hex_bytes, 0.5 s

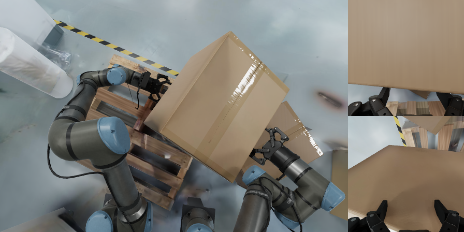R 284 784 97, -48 55 68, -64 32 -70, 88. L -66 949 339, 91 24 -33, -37 13 -92, 88. Camera 1326, -5 97 22, 100 6 0

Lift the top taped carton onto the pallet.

7F18939168008008000006F980A74D800800800000
